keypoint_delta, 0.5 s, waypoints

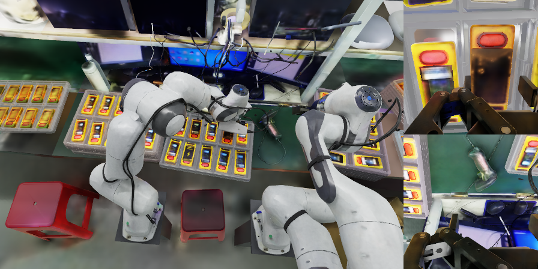R 429 759 498, 3 89 45, -100 0 6, 88. L 167 1092 603, -1 100 -1, -98 -1 20, 63. Camera 1152, 2 88 47, 100 -2 0

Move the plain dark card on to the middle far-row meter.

L501518499499502502508500501
